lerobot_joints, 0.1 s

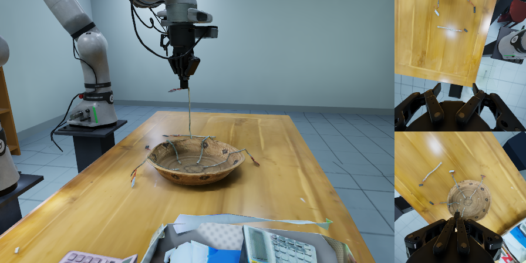R joints 3 2 30 -123 -1 125 -17, 462 -11 263, 2 1 -100, 76 -65 1, 3. L joints 22 -32 13 -146 8 115 107, 309 526 320, 0 0 -100, -98 -19 -1, 87. Camera 646 -858 391, -16 94 -31, 99 17 0
{"right_j1.pos": 2.9, "right_j2.pos": 1.6, "right_j3.pos": 30.0, "right_j4.pos": -122.7, "right_j5.pos": -1.0, "right_j6.pos": 125.2, "right_j7.pos": -17.2, "right_grip.pos": 4, "left_j1.pos": 21.9, "left_j2.pos": -31.5, "left_j3.pos": 12.7, "left_j4.pos": -146.3, "left_j5.pos": 7.5, "left_j6.pos": 115.5, "left_j7.pos": 107.5, "left_grip.pos": 98}

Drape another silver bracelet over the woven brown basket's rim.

{"right_j1.pos": 0.7, "right_j2.pos": 1.0, "right_j3.pos": 27.7, "right_j4.pos": -127.2, "right_j5.pos": 0.8, "right_j6.pos": 131.1, "right_j7.pos": -31.5, "right_grip.pos": 0, "left_j1.pos": 21.9, "left_j2.pos": -31.5, "left_j3.pos": 12.7, "left_j4.pos": -146.3, "left_j5.pos": 7.5, "left_j6.pos": 115.5, "left_j7.pos": 107.5, "left_grip.pos": 97}
